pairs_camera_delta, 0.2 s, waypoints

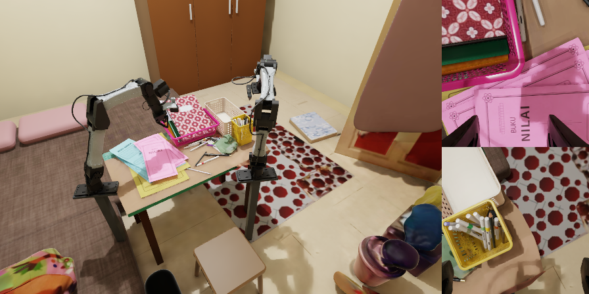R 200 -263 1313, -6 37 93, 99 -6 9, 98. L -294 -128 1324, 27 65 71, 33 63 -71, 51. Camera 951, 0 -76 -65

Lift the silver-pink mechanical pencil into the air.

L: position x=+65 y=+46 z=-19 rotation rx=-0.5 ry=+9.7 rz=+8.7 grip=-8
